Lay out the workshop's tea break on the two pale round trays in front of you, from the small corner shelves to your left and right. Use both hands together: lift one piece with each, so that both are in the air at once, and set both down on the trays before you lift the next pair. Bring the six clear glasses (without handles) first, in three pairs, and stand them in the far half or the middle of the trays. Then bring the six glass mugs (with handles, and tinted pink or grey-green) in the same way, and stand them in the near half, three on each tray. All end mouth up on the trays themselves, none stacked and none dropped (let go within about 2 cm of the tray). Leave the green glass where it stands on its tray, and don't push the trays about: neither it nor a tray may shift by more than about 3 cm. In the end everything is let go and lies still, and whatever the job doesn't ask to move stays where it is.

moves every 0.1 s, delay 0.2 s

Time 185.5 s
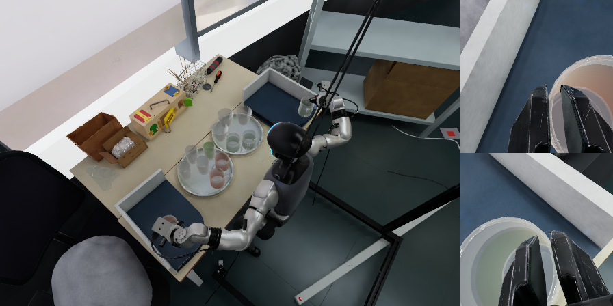C558 R602753487477567571595500531009e616732415 L430757318431565533541497591009e502729303

R496496501 L499496502
R496496502 L499496502
R497496502 L499497502
R498497501 L499497501
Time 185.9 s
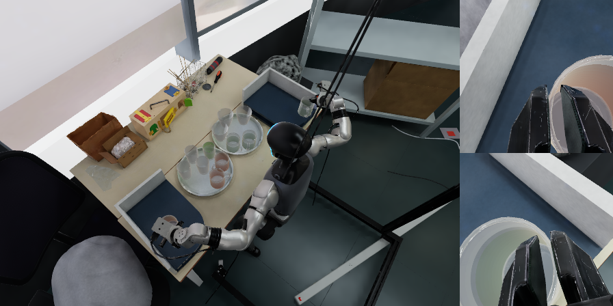C558 R602753487476566571595501531009e616732415 L430756318431565533541497591009e502729303

R499498501 L500498501
hold
hold
hold
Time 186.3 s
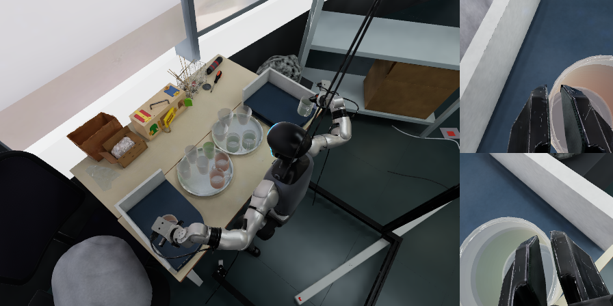C558 R601752488476566571595501531009e616732415 L430755318431564534542497591009e502729303

hold
R489501498500497500491 L504502509
R477501496499495500491 L507503518501502501492
R465503493499492500491 L511503529502504501492
R460506491498490500491 L512502534501505501492
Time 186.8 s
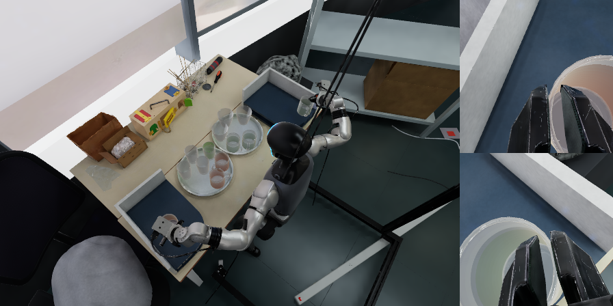C558 R598752488473564572594501534009e615732416 L431756321431564534542497591009e502730303

R461506491499490500491 L512502535501506501492
R461507490498490499491 L513503536500506500492
R460506490499490499491 L513504536499506499492
R458506489498489499491 L514503538499507499492
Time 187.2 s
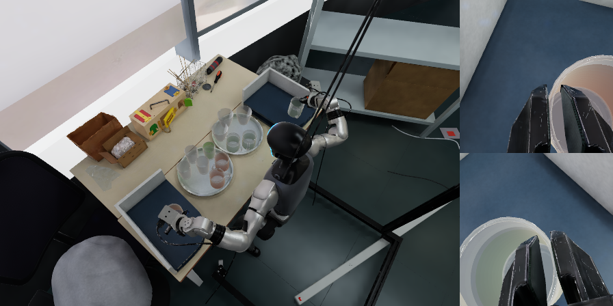C558 R584752486465564568590502544009e613735418 L434756332432561539547496588009e502734303

R472504492499492499491 L510505524499505499492
R472504491499492499491 L510505525500505499492
R468504491499491499491 L510504529499506500492
R458503489499488500491 L513502538500508500492
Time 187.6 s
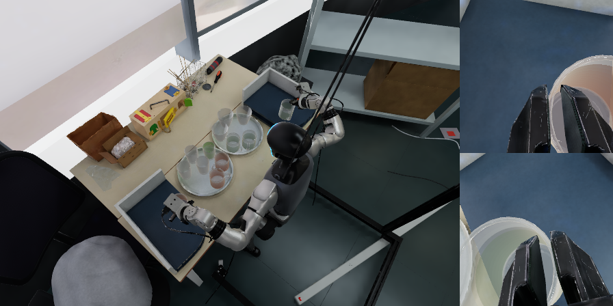C558 R573753483459565564585502552009e611736421 L437757342434562543552498585009e500736305

R472503492500492499491 L510504525499505500492
R472504491500493499491 L511504525499505500492
R467503490500491500491 L511504528499505501492
R458501488500488501491 L514502537501507501492
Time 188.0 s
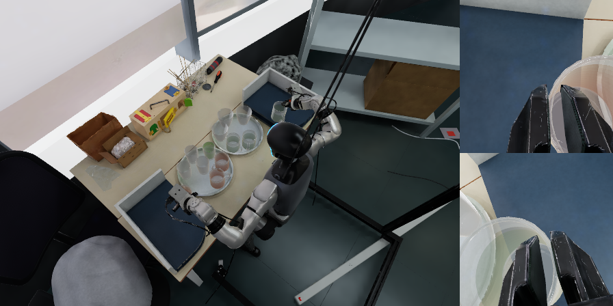C558 R562754481453565559579501561009e608736425 L441757353436561547558499581009e498738307

R473502491500492500491 L510503525500505500492
R473504491500492499491 L511506523500504499492
R468504489500491499491 L512508525499503500492
R459503487500488500491 L516508533500504500492
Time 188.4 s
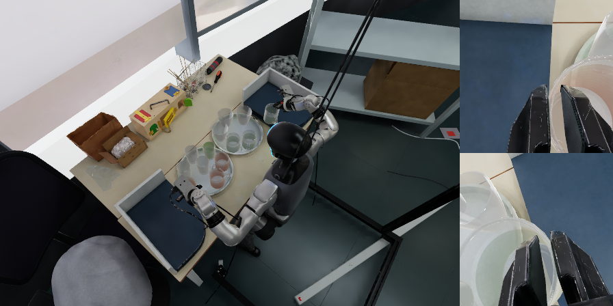C558 R551754478447565554572502569009e606735428 L444758362439561551563499577009e496738310

R473505490500492500492 L512507523
R475509490499493499492 L512510518500501497492e494509510
R470510488499492499492 L513512517499499496492e494511512
R468509488500491500492e482509512 L514511519499500496492
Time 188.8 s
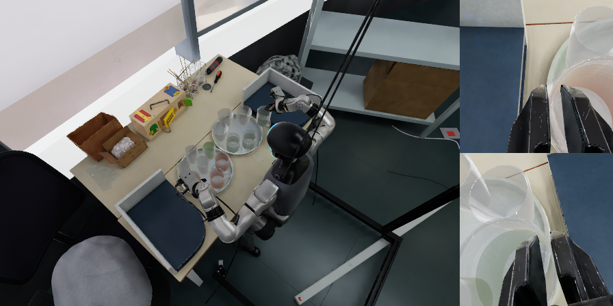C558 R540756474441565548564500577009e601734432 L448760371440561552565500576009e493740313

R476518490499494499492e484516508 L511517512498499496492
R484524493499496497492 L508520508499499496492
R491519496500498497492 L505514506
R495516499 L501512503
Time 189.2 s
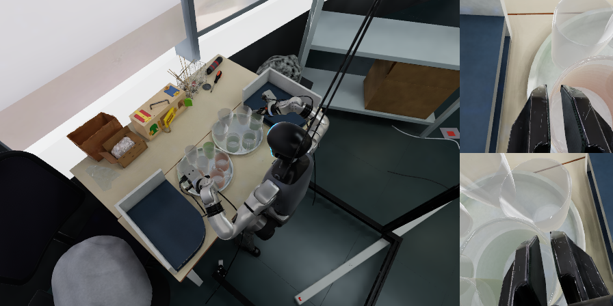C558 R529760470436565541556503583009e597737434 L452765376443564551565496576009e492743316

R498513501 L500513502
R498513502 L500514502
R497510501 L500510502
R496507501 L500508502
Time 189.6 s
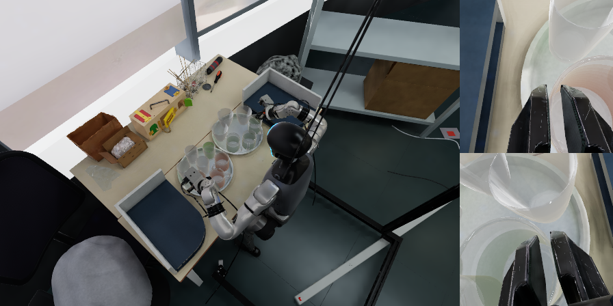C558 R529767470438567541556502583009e596740434 L453770376443566550564497577009e493746316

R498504501 L500505502e503510504
R498504501 L500504503e503510504
R497504501 L500504502
R497506500 L498503502
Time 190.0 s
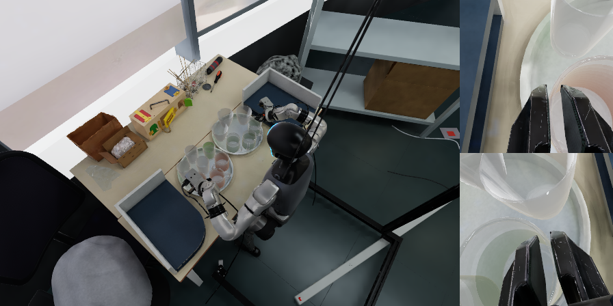C558 R529770470438567541556502583009e596742433 L453774376444566550564496577009e494749316

R497506501 L499505502
R498503501 L500503502
R498500501 L501502502
R498498501 L501500503
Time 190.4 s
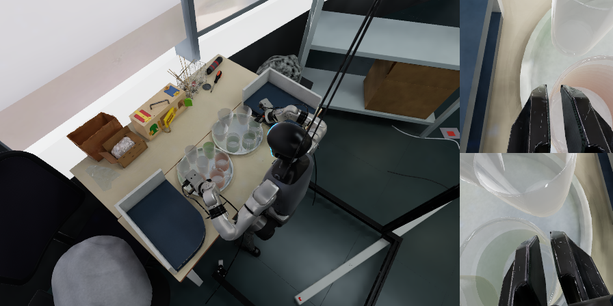C558 R529772470437566541556502583009e596743433 L452775376443565550564497577009e495750317

R498498501 L501500503
R498499500 L501500503
R498498500 L501499503
R498498500 L501499503
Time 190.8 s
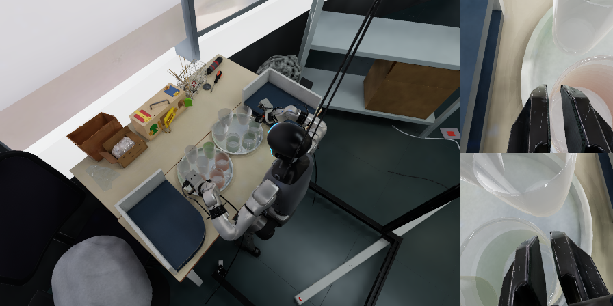C558 R529772470437566541556502583009e596743433 L452775375443565550564497577009e495751317

R498498500 L500499503
L500499502
hold
hold
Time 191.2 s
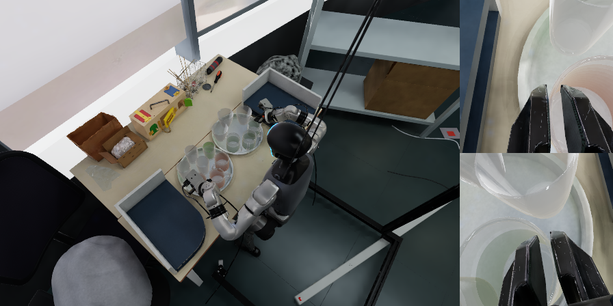C558 R529772470437566541556502583009e596743433 L453775376443565550564497576009e495751317

hold
R500500499500500500514 L500500500500500500514
R500500500500500500512 L500500500500500500512
R500500500500499500509 L500500500500500500508
hold
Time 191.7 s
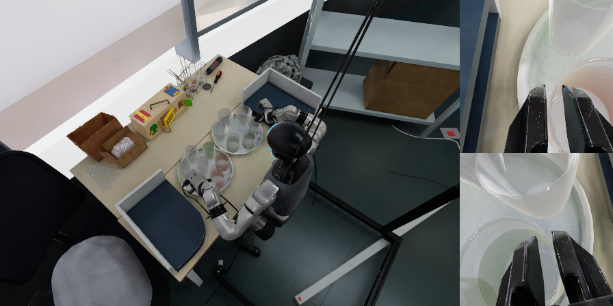C558 R528772470437566541555502583020e596743433 L452775377443564551564497577019e495751317

hold
R502502501
R501493501 L501492499
R501485500 L501482499
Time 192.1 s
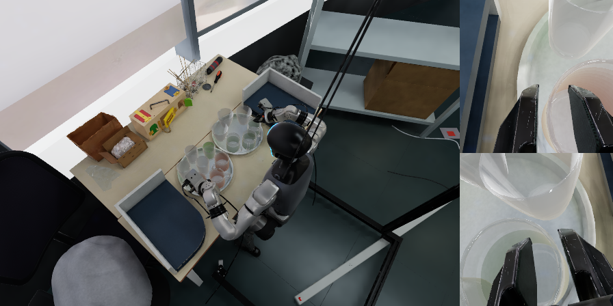C558 R528771470436565541555502584020e596742433 L452775377443564551564497577019e494750317

R501475499 L500475499
R501469499500500501500 L500474499501500501500
R506470501502499504500 L497478494503501504500
R512474504503499507500 L494480489505501507500
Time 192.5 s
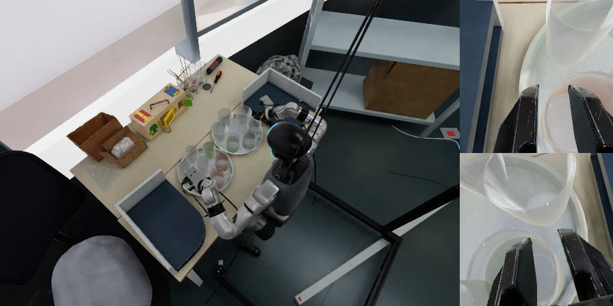C558 R529764471437565542556500583020e597740434 L452767377442564551565498576019e493748317

R511481505503500507540 L493484488504501506540
R505484506504500506540 L493486490503499505540
R502489504504499504540 L496490492503499503540
R503494502502499503525 L497493492502498502528
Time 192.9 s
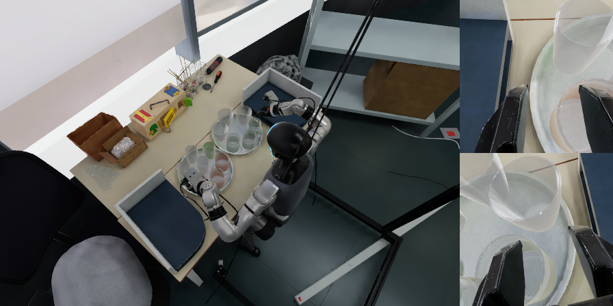C558 R533758472433560544556501583054e600737432 L451762373439558554566498575052e495746314

R503495502502500503513 L498493493502498501515
R503496502502500503500 L498494493502499501505e503504499
R502497501 L499496495e502505500
R501498501 L499498496
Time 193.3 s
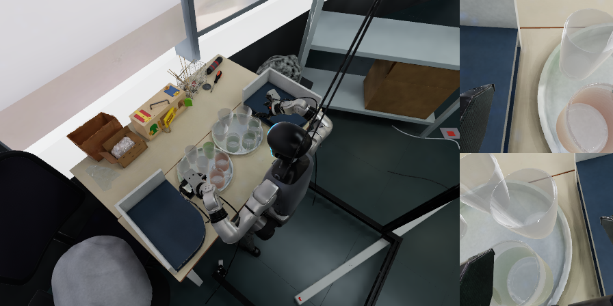C558 R534756473432557545556501583079e601737431 L450759371437555555564497576079e496746313

L499499497
hold
hold
hold
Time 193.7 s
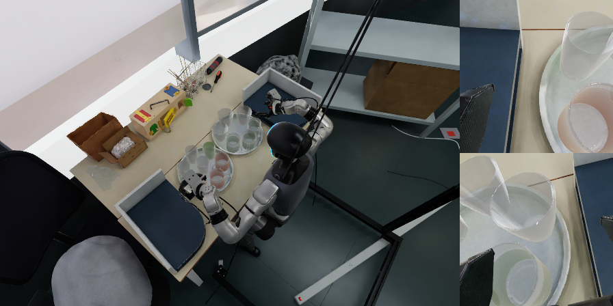C558 R535756474431556546556501583079e601738431 L450759370437554556565497576079e496747313

hold
hold
hold
hold
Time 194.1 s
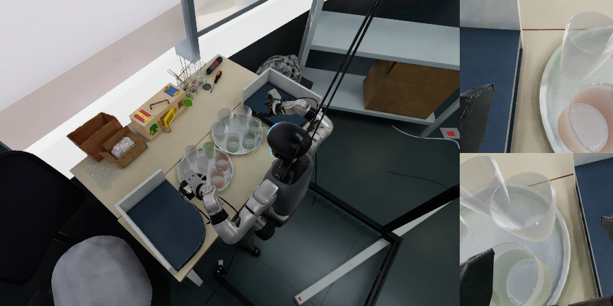C558 R535756474431556546556501583079e601738431 L450759370437555555565497576079e496747313

hold
hold
hold
hold
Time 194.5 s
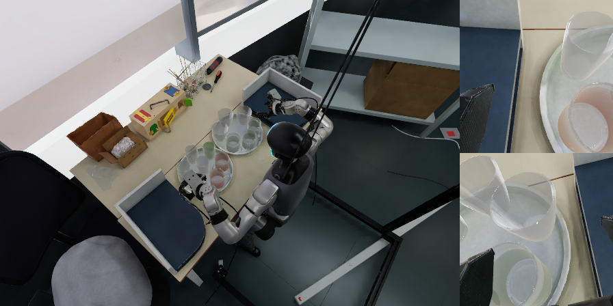C558 R535756474431556546556501583079e601738431 L450759370437555555565497576079e496747313

hold
hold
hold
hold
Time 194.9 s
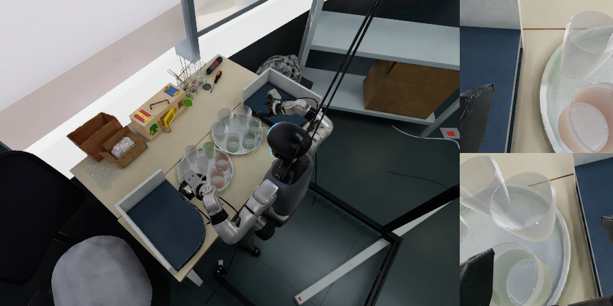C558 R535756474431556546556501583079e601738431 L450759370437555555564497576079e496747313

done
